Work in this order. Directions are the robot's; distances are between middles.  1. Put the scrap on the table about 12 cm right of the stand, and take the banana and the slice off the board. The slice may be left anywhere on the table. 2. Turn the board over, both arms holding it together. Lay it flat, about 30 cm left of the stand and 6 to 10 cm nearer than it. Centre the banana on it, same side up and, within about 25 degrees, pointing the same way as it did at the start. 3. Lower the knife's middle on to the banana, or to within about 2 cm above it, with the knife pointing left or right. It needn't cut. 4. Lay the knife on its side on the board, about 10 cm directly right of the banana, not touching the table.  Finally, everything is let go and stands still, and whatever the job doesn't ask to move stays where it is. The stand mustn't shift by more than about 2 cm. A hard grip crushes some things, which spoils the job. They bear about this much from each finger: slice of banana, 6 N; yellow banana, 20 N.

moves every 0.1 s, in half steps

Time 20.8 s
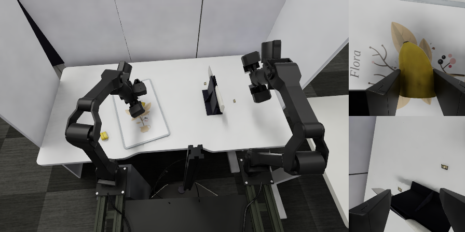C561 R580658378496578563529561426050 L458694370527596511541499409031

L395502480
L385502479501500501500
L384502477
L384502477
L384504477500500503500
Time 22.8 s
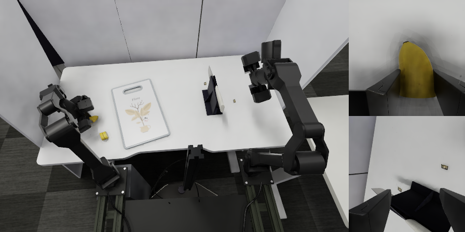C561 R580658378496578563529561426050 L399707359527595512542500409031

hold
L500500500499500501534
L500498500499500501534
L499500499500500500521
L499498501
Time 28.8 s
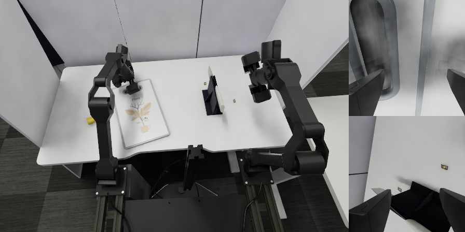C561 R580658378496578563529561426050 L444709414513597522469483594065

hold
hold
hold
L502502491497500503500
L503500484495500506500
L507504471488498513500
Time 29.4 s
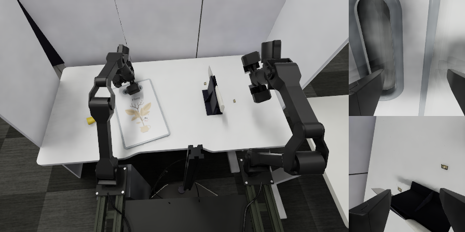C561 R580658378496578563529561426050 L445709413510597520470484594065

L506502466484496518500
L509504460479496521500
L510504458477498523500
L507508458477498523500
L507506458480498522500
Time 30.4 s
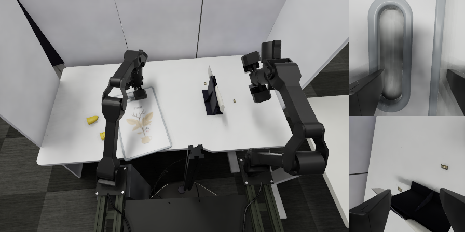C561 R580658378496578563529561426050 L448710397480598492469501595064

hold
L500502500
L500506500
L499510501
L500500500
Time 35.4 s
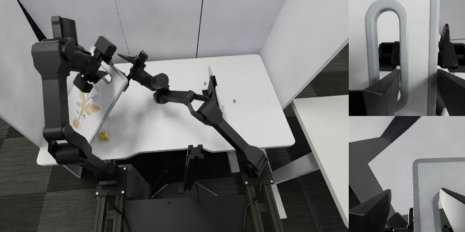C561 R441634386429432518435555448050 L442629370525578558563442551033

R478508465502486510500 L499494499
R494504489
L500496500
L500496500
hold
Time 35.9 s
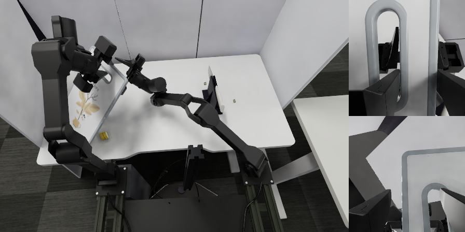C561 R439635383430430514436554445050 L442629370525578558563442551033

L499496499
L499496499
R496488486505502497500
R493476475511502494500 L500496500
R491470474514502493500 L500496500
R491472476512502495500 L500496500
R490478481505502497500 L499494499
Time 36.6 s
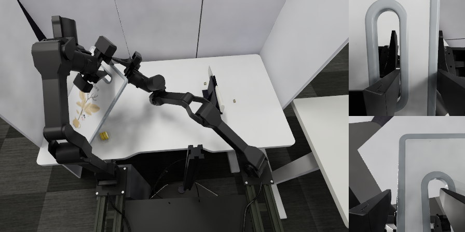C561 R437630378427432510437560450050 L442629370525578558563442551033

R492480485 L500496500
R489480485 L499496499
R491480486
R494488492 L499496499
R498492496 L499494499
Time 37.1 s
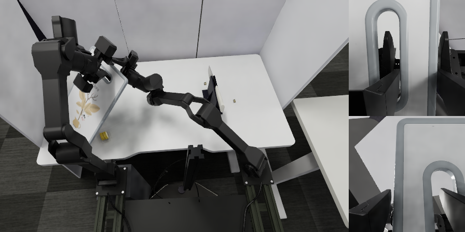C561 R435626375427432509437561451050 L442629370525578558563442551033

L500494500
L500496500
hold
L499496499
L499496499
L499496499
L497496500
L500496500
R499502501500500500460
R500500500500500500460
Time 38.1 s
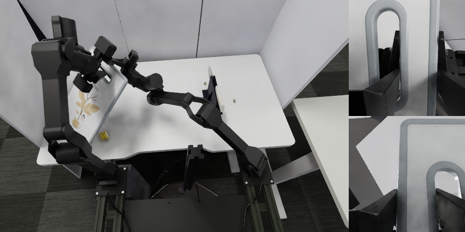C561 R435625375427432510437560452036 L442629370524578558564442551033

R500502500500500500465 L499496501
R499504499500500497468 L499496501
R499504499501500499468
R497504500500500500468
R522500490502504494490 L523490489507506495490
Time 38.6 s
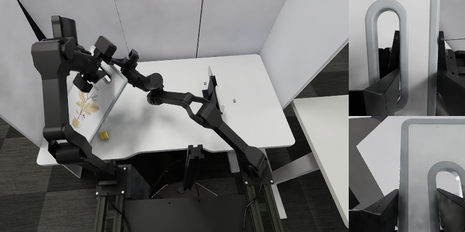C561 R436624375427432510437561452033 L442628369525578558564442551033

R550492480505510491490 L550484477509512490490
R582480468509518487490 L580478464513518482490
R597480463512522481490 L592470459517522481490
R607478458514524478490 L599468454520524478490
R607478458514524478490 L601468453520526475490
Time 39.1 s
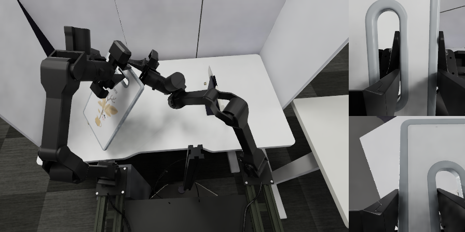C561 R455620368421441515440573467033 L461623361543567561562429534033

R607476458513526477490 L599468451518524471490
R605476457513524474490 L599466451517524469490
R601474456514524472490 L592466453518524468490
R595476459512524471490 L585468455516522466490
R587478462511522470490 L578470457516520464490
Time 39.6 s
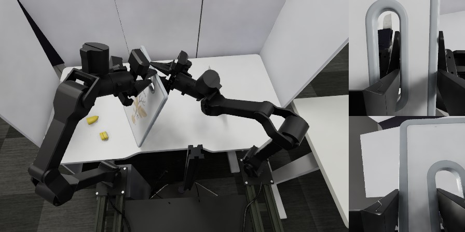C561 R482613356412461527457590490033 L487616349572541556543410509033

R581478462511520470490 L571468459515520462490
R569480465511518467490 L560472462515518462490
R562482466511516467490 L552472466513516461490
R548482467511514464490 L540476466513512458490
R536484471509512463490 L531476468513510458490
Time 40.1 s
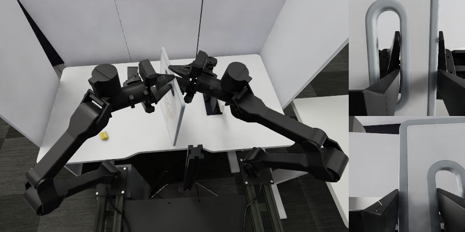C561 R497610348408485537486599504033 L502612340587508548512401495033

R523486475510510461490 L515480474512508457490
R511488478510506461490 L507482477512506457490
R495494482510504458490 L490486481510502455490
R485494484510502458490 L479490484510500455490
R470498489509498460490 L464492487510498455490
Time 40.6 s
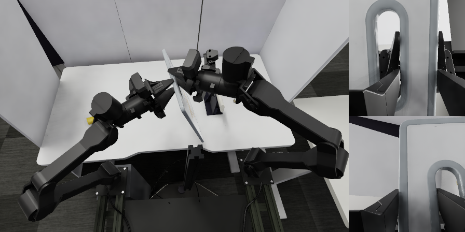C561 R498609344409512540518598511033 L503609336586475544479403487033

R457500491509494460490 L455496490512494457490
R442504497509492460490 L440500495510490458490
R433506500510490461490 L432500499510490458490
R421510502510488461490 L421506502512488460490
R412512505510486461490 L414510504512486460490
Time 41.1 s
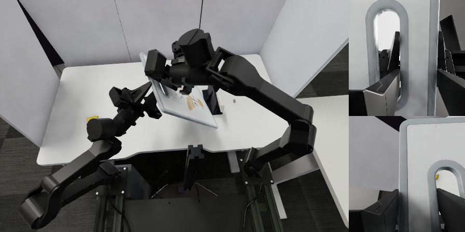C561 R481611343417543535552582523033 L486611336565441548446420475033

R422508506509486468490 L424508505511486467490
R435508504508488475490 L437506505508488473490
R466504502503494487490 L463500502505492486490
R490500499 L487498499502498494490
L497496497
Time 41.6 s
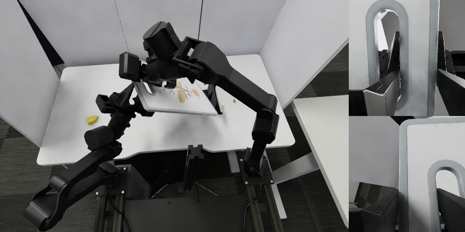C561 R470613344421553531561573530033 L476612337552430549436430468033

L499498499
hold
L497498497
hold
hold
L499498499500500500520
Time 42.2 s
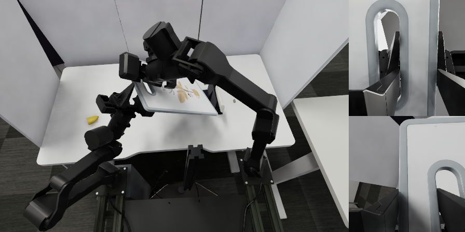C561 R470613344421554531562573530033 L476612337552430549436430468033

L497498500500500500520
L497498497501500499518
hold
L501506501
L501504501
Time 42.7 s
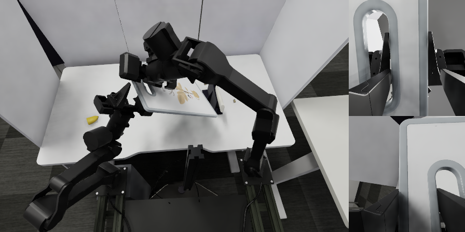C561 R471614344422554530562573529033 L475610336550428548435432466051

L488522495
L474540487
L457550500498492506500
L450550512494482510500
L438542546488462519500
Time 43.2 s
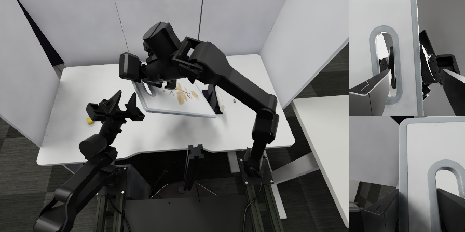C561 R471614344422554530562573530033 L465619337548431554442428461051

L429534574484446524500
L423528587483438528500
L423528587482438527500
R480520504503500497490 L419528580482440527500
R464542508504500496490 L413530575482440527500
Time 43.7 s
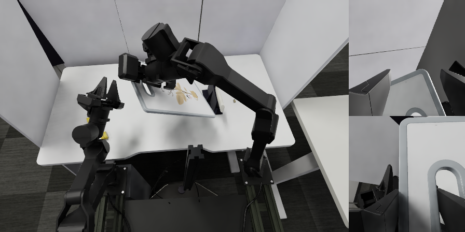C561 R470614344422554531562573530033 L446625354529448580479415452051

R448562507505498491490 L401534551477444525500
R442572508505498488490 L394536532474448523500
R442578508506498487490 L388538521471450520500
R444582509506496487490 L388538518471450520500
R449584506508494488490 L388536518472452523500
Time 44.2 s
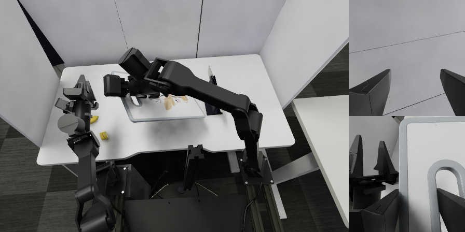C561 R455635346427561531568564535032 L416633361493471595520406473051

R454584504508494488490 L388538518472452523500
R459590501506492487490 L414546522462468533500
R462590501506490487490 L438556528454482542500
R469594499509488487490 L458564532445496550500
R474594496509486487490 L465566533441502555500
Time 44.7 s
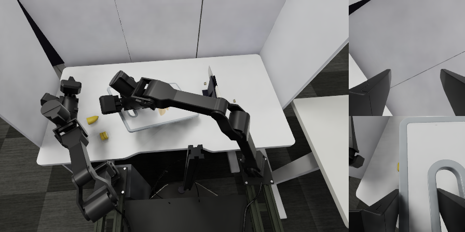C561 R447656347431566530571555544032 L399642366478496597551415508051

R481592494509486487490 L470566534440506556500
R487590494509486487490 L471570533438504555500
R494582495511486488490 L472568529440508553500
R497574492509486490490 L473568524441512552500
R497568492509490490490 L482566511445528547500
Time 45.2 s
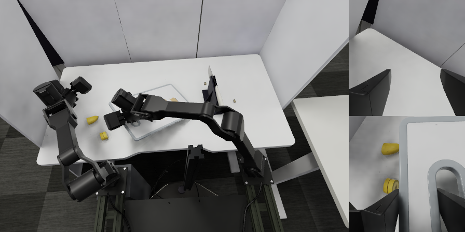C561 R444679345435572526570542558032 L393658374479538590588466534051

R494564492511494488490 L491564498446540543500
R491564489513498485490 L495564490447548539500
R487564488513500485490 L498564490446550537500
R487562491515500484490 L496562489446550537500
R488560492515500484490 L496562489447550539500
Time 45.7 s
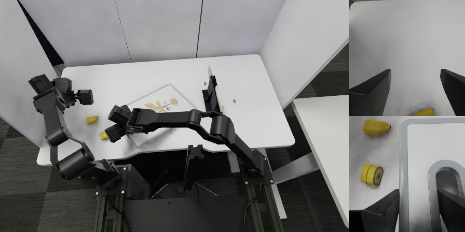C561 R442694342443576532573528563032 L392671374494568573600504503051

R490554494513500485490 L500554482454556531500
R493550496512500487490 L507546474459562522500
R494546495512500487490 L511536467464570514500
R496544499512500487490 L515534465466574508500
R497534497509500490490 L516530464466576505500
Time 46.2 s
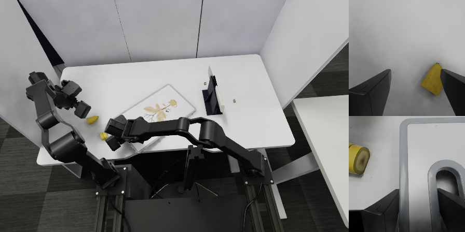C561 R441708341453579540575511566032 L395682367515590542579514440051

R500522500507502493490 L516530464466576505500
R501518501505502494490 L513536464469570505500
R501518501504500496490 L512540468472564502500
R501510501 L509556481483536501500
L504564493493514499500
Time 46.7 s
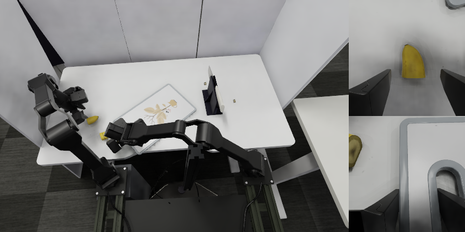C561 R441712341456579543575506566032 L399693359526596513541501409051

L503544500
L503518497
L503504497
L503504497
L503502497
L503504497
L504504498
hold
L503502497
hold
hold
L501504499
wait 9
R500500500500500500519 L503518500
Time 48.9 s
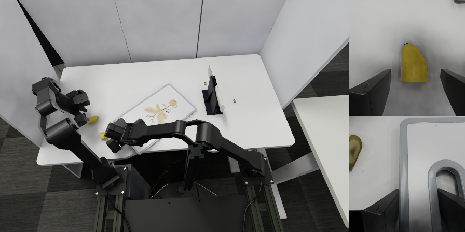C561 R441712341456579543575506566033 L399697359527596512541500409051

R497498500500500500519 L503538500
R500498500500500500518 L501544499
L500538500
R501504499 L499534501
L499534501
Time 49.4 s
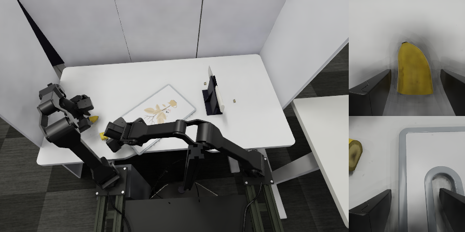C561 R441710342456578544575505566050 L399706359527596512541500409051

R500480497 L500522500
R501460496 L500508500
R516444500499502499500
R529444504497502497500
R560448513493506496500
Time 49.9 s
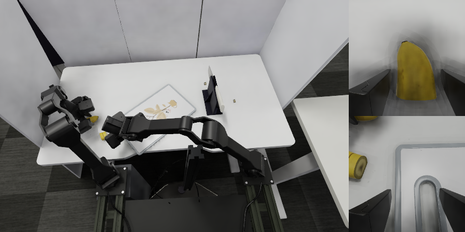C561 R445698343457579544576505565050 L399708359527596512541499409051

R588452522490510494500
R599454524490510494500
R598454522490510494500
R598454522490510494500
R598454522488510492500
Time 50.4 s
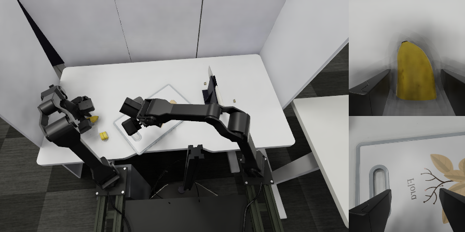C561 R469684349465584541582506557050 L399708359527596512541499409051

R598454522490510494500
R598452522490510494500
R598454522490510494500
R596452521490510494500
R595458522488512495500
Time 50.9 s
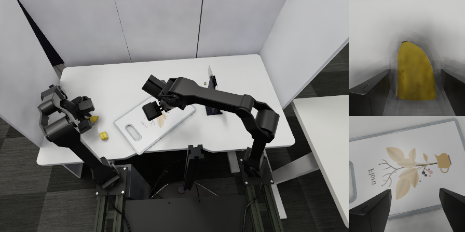C561 R493671355473589538587506548050 L399708359527596512541500409051

R598464522487514494500
R602478523486516495500
R606490525486518495500
R606504525484522494500
R606508525483524495500
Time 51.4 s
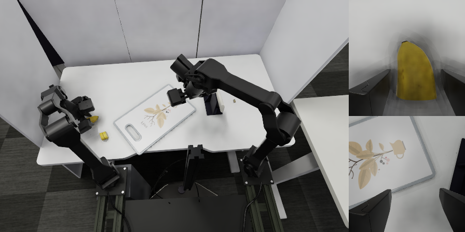C561 R517666360482593532593507535050 L399708359527596512541500409051

R608510526483524495500
R608510526483522495500
R606508525483522495500
R604510525483522495500
R586508520486520498500
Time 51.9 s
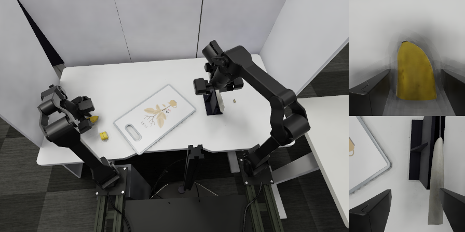C561 R547667367492598520599506512050 L399708359527596512541500409051

R570506517487516499500
R535504509493508499500
R509504502
R496504499
hold
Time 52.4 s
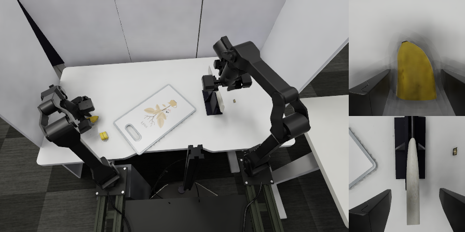C561 R554668369493598517600506507050 L399708359527596512541500409051

R499504499
R499504499
R499504499
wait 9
L501500499500500500479
L500500500500498500479
L500500500500500500491
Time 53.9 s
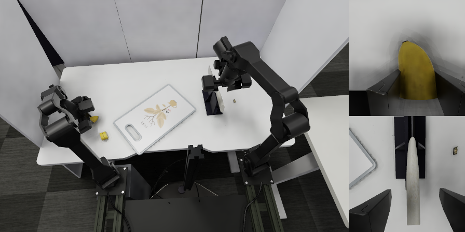C561 R554668369493598517600506507050 L399708359527596512541500409031

hold
hold
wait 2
L501474499
L501448499
L501432499
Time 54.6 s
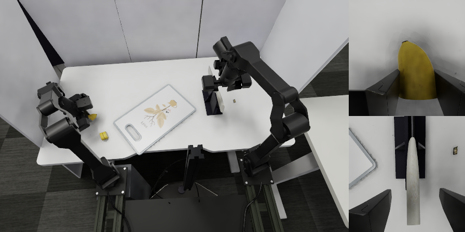C561 R554668369493598517600506507050 L399702359527596512541500409032

L501432499
L500460500
L501486499
hold
hold
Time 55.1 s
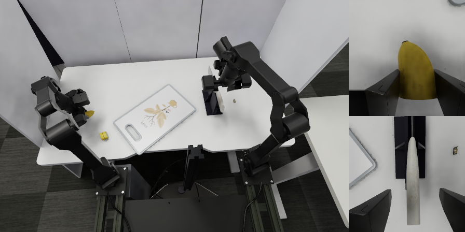C561 R554668369493598517600506507050 L399695359527596512541500409032

hold
L526502501
L553502504
L583502506
L598502507
L608502507
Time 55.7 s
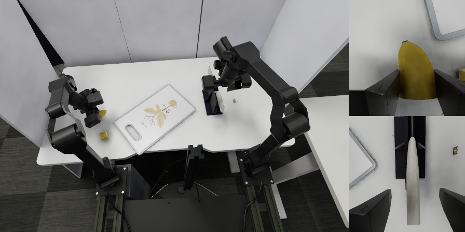C561 R554668369493598517600506507050 L416695360527596511540500409032

L610502509501500499500
L608502510
L610502509500502500500
L611502507
L610502509500500497500
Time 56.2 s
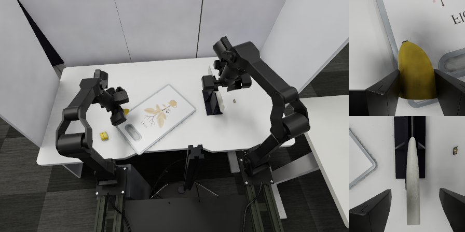C561 R554668369493598517600506507050 L444696362527596511539500408032

L608502507
L608500507
L611500507
L610500509500502500500
L591504509
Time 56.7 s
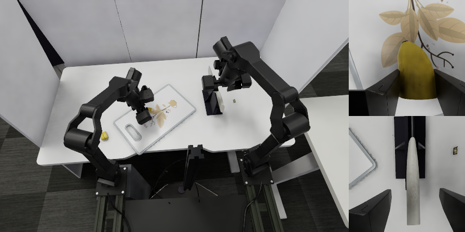C561 R554668369493598517600506507050 L471697363527596510539499408032

L573508508
L539524505
L517532505
L503538503
L501538501
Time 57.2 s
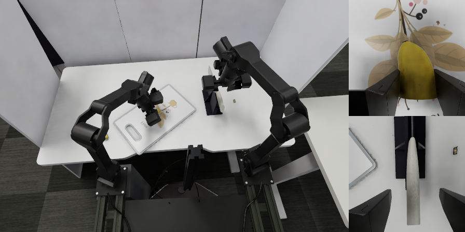C561 R554668369493598517600506507050 L478704364527596510539499408032

L500524500
L500506500
hold
hold
hold
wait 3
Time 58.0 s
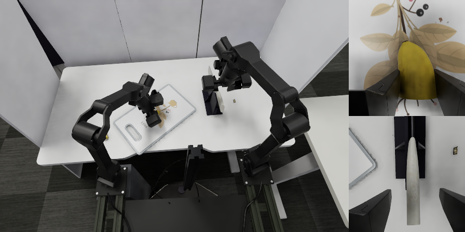C561 R554668369493598517600506507050 L478705364526596510539499408032

L500500500500500500526
L500500500500500500526
L499500501500500500514
hold
L499474499
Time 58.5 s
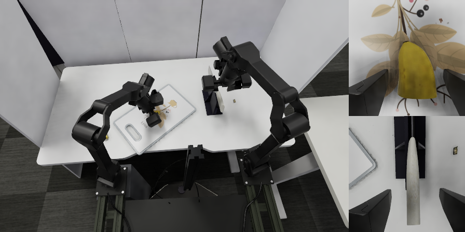C561 R554668369493598517600506507050 L478705364527596511539500408057

L501448499
L493428499501496499500
L484426494501492499500
L454436494507474495500
L429446493511456494500
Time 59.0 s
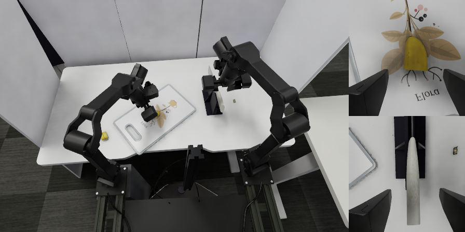C561 R554668369493598517600506507050 L472688364527595517549501413057

L407458490512446492500
L403462489514444493500
L401464488514442493500
L403462489514442493500
R500514500487500499500 L403462489514442491500
